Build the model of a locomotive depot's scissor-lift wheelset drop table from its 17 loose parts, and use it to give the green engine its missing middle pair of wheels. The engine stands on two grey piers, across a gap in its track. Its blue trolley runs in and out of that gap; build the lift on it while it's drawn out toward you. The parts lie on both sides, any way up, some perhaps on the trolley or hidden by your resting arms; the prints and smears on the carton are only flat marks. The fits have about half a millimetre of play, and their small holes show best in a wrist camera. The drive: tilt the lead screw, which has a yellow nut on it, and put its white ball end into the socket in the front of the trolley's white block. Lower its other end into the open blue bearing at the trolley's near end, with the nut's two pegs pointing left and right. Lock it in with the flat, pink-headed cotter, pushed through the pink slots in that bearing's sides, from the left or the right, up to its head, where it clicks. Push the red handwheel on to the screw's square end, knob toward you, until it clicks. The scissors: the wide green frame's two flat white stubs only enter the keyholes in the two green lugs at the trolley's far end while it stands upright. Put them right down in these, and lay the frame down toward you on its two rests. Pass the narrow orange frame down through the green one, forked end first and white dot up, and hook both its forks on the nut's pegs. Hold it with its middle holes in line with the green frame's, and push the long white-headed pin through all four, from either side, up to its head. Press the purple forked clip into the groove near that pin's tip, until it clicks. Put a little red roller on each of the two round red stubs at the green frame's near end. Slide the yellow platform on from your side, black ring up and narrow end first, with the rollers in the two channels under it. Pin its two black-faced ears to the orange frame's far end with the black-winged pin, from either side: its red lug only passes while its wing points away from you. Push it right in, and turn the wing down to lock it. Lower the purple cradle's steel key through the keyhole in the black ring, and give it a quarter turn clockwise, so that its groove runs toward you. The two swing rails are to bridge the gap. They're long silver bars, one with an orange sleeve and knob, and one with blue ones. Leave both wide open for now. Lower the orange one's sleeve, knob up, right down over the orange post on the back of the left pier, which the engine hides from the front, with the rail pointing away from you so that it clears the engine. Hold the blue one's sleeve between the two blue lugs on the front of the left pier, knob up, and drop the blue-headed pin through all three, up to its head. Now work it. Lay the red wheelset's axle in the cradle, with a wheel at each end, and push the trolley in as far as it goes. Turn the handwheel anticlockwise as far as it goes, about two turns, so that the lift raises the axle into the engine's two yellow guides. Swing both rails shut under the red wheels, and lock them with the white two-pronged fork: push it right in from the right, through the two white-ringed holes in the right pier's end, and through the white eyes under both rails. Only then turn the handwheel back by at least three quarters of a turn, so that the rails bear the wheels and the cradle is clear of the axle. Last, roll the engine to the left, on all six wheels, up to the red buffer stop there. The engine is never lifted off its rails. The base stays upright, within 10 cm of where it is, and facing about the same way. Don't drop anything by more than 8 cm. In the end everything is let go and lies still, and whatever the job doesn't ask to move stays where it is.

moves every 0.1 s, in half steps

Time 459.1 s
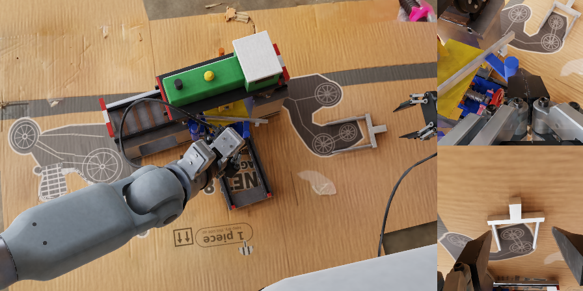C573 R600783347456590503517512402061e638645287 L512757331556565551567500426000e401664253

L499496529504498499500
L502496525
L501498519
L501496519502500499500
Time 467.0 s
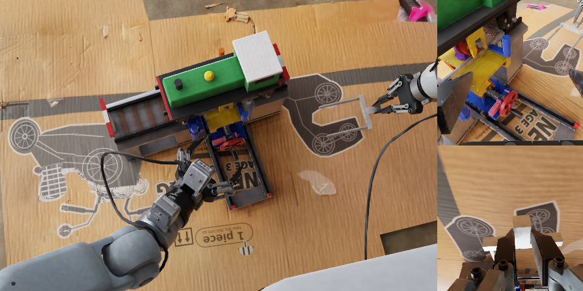C573 R587782357454589498521508402016e627644302 L500748322554540575581502441095e394664235

R464460545496494501490 L485510463506490491510
R464460547496496501490 L484506473508490494500
R463460548498496501490 L487506478505490495500
R462458546498496501490 L494508484
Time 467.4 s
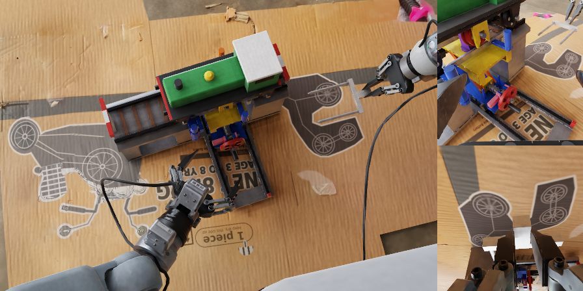C573 R580775364454588492524504403016e622643307 L497749317550534579584501446101e394666231

R461456548498496501490 L499504496
R461458548498496501490
R461460548498496501490
R466462545498498501490
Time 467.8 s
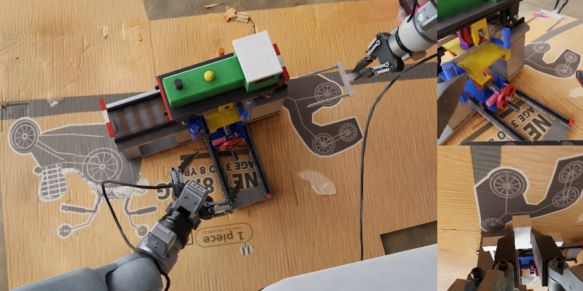C573 R572767372454588488528501404016e616642312 L498749317550534580584500446101e395666230

R469464542498498501490
R481476528
R482486524
R481490520500498502490
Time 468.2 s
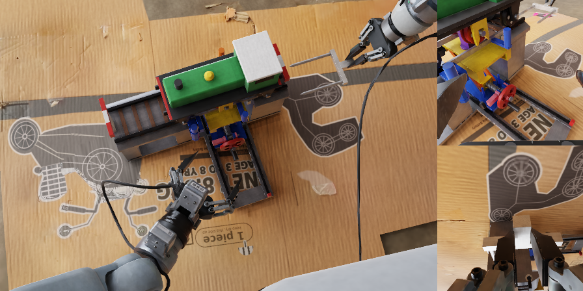C573 R568763377454588486529500404016e611643315 L497749317550534580585500447101e395666230

R478492521
R483494518
R491496510
R490500508
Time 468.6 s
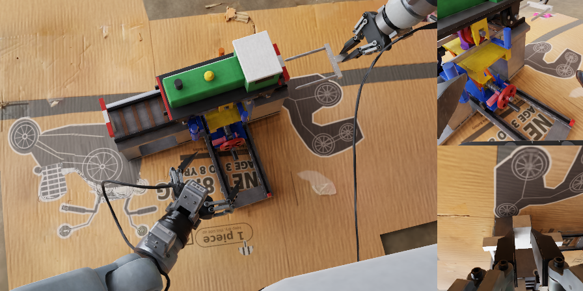C573 R565762380453587486529500404016e606644317 L497749317550534580585500447101e395666230

R488506507e479520503
R486508507498500501490e477522502
R486510507
R492504508
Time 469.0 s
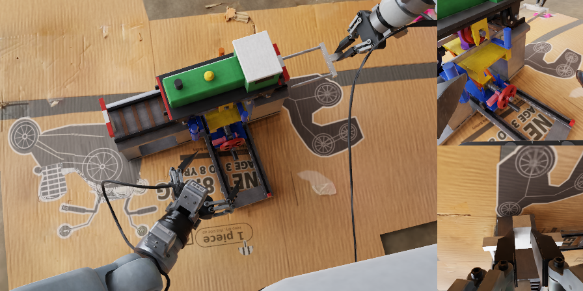C573 R563764381453587485530500404016e603647317 L497749317550534580585500447101e395666230

hold
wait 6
R496500499
R494500499502500499490
R490500498
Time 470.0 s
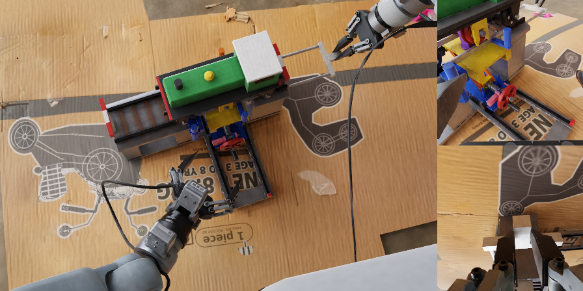C573 R562764381453587486529500404016e603647317 L497749317550534580585500447101e395666230

R491500494
R491500494
R493502496
R493500496
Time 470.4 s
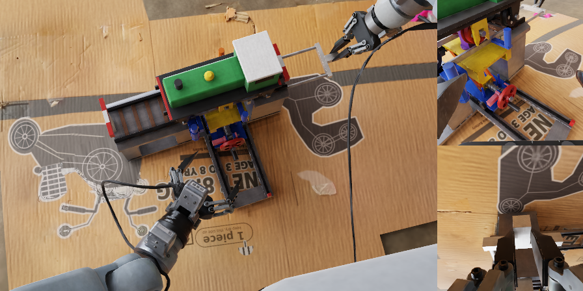C573 R560764381453587486529501404016e604646317 L497749317550534580585500447101e395666230

R491500496
R487500495
R487502495
R485502494
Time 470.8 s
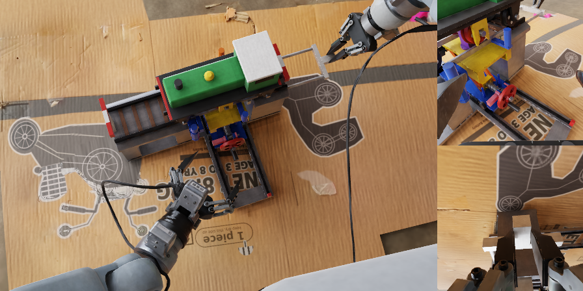C573 R558764380453587486529500404016e604646317 L497749317550534580585500447101e395666230

R488500497
R492500498
R490500498
R485500494
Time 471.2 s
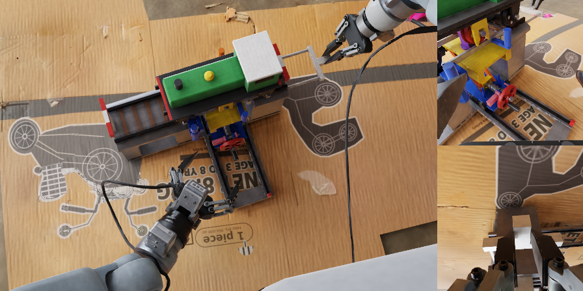C573 R555764379453587486529500404016e605645317 L497749317550534580585500447101e395666230

R491500496
R490500498
R490500498
R487500495
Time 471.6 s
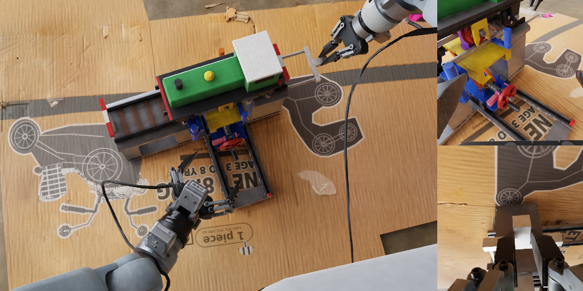C573 R553764378453587486529500404016e605645317 L497749317550534580585500447101e395666230

R491500496
R490500498
R488500497
R485500494
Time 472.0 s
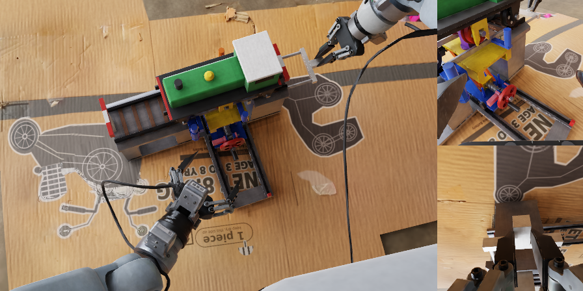C573 R551764377453587486529500404016e605645317 L497749317550534580585500447101e395666230

R488500497
R492500498
R490500498
R485500494
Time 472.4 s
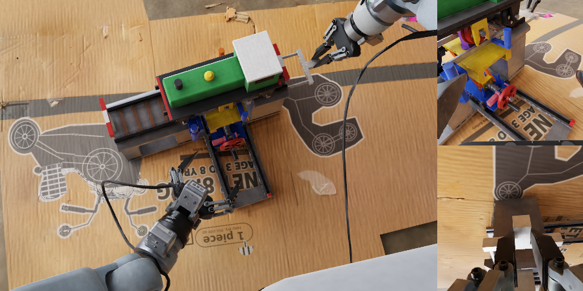C573 R549764377453587486529500404016e605644317 L497749317550534580585500447101e395666230

R488500497
R486500497
R483500496
R477500492
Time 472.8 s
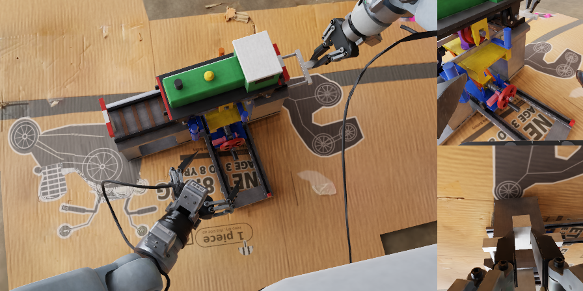C573 R549764377454588486529500404016e605644317 L497749317550534580585500447101e395666230

R479500493
R500500500500500500490
R500500500
hold
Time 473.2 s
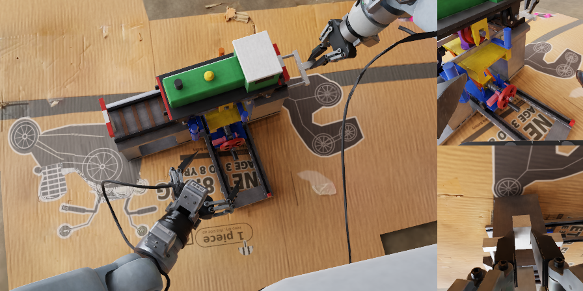C573 R547764376454587486529500404016e605644317 L497749317550534580585500447101e395666230

hold
hold
hold
R492500500
R485500500
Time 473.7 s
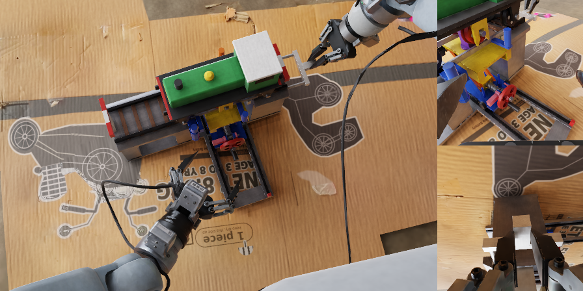C573 R547764376454588486529500404016e605644317 L497749317550534580585500447101e395666230

R488502499
R488504497
R489502495
R489500493
